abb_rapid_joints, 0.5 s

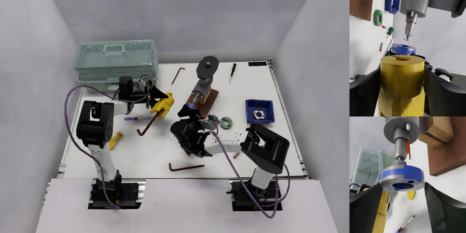R joints 61 100 48 21 74 89, 323 -27 147, 96 -25 -14, -24 -47 -85, 64. L joints -8 112 59 26 71 -72, 374 82 155, 17 -97 -15, 16 -13 98, 63. Camera -167 25 946, 50 2 -87, -1 -100 -2
T_ROB_R: MoveAbsJ [61.5,99.8,48.1,20.7,74.1,89.4], vmax, fine, tool0;
T_ROB_R: g_MoveTo 63.7;
T_ROB_L: MoveAbsJ [-7.8,112.3,59.4,26.5,70.7,-72.4], vmax, fine, tool0;
T_ROB_L: g_MoveTo 62.6;

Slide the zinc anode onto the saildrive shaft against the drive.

T_ROB_R: MoveAbsJ [61.3,99.7,48.4,22.1,75.3,89.0], vmax, fine, tool0;
T_ROB_R: g_MoveTo 22.2;
T_ROB_L: g_MoveTo 21.0;
